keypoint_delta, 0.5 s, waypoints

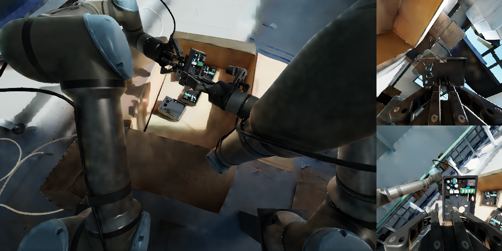R -10 476 374, -77 14 63, 52 70 48, 29. L -19 479 420, 76 -14 -63, 37 -70 60, 17. Camera 838, -1 93 38, 100 1 0

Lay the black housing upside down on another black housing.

R559489485493523490507535492 L510515520499593493502563514
